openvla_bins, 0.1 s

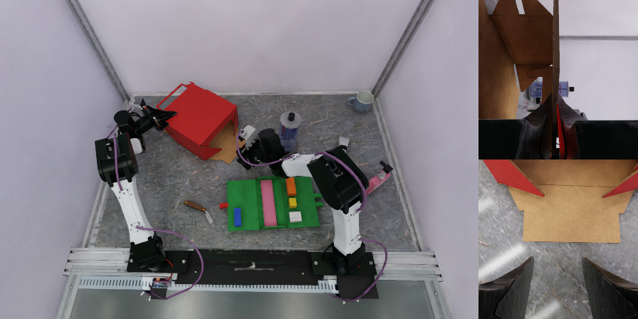R 14 -19 1075, -70 -20 69, 59 -71 39, 55. L -263 -184 1091, 74 -60 31, -4 -50 -87, 2. Camera 970, -4 -50 -87

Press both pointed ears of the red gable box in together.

128 128 128 128 128 128 163 130 128 124 133 122 131 0
